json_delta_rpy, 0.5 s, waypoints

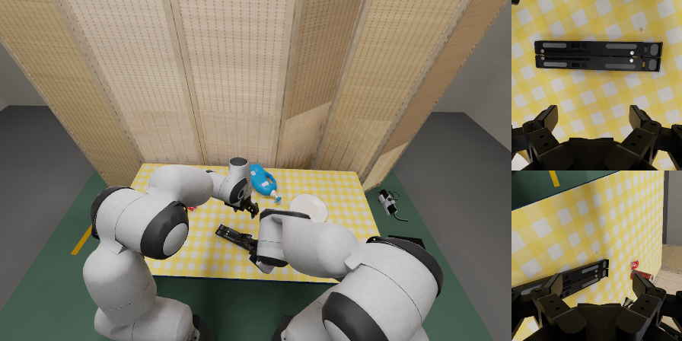R 298 -7 144, 35 64 -68, 29 62 73, 85. L 461 0 143, -9 -6 -99, 42 90 -9, 85. Camera -110 -36 1064, 68 -1 -73, 1 -100 2

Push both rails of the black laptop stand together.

{"done": true}
